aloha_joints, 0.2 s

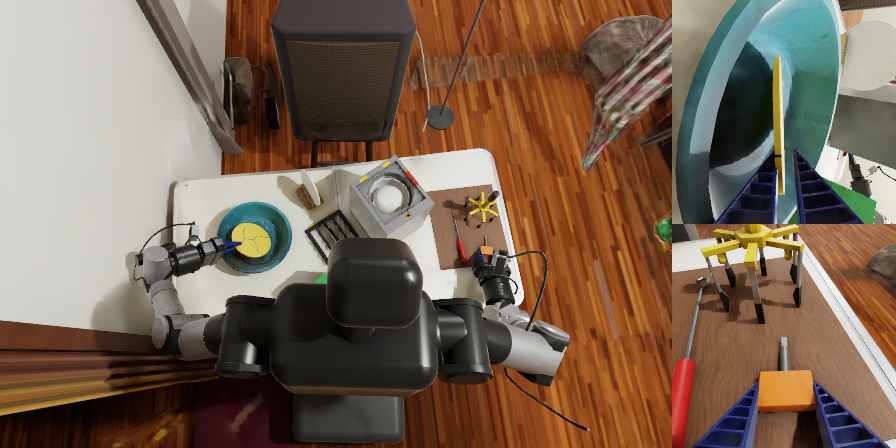R joints 4 -61 48 -72 101 36 83, 311 -487 28, 89 -6 -44, -7 -100 1, 45. L joints -1 45 13 -56 107 79 108, 304 375 94, 47 -67 -57, 33 -47 82, 15. Camera -45 28 1403, 31 1 -95, 2 -100 -1
[-0.024, 0.788, 0.234, -0.979, 1.863, 1.373, 1.879, 0.14, 0.074, -1.063, 0.843, -1.249, 1.765, 0.634, 1.441, 0.43]

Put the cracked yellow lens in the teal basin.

[0.001, 0.808, 0.252, -0.987, 1.877, 1.397, 1.878, 0.13, 0.074, -1.061, 0.843, -1.250, 1.763, 0.635, 1.437, 0.53]
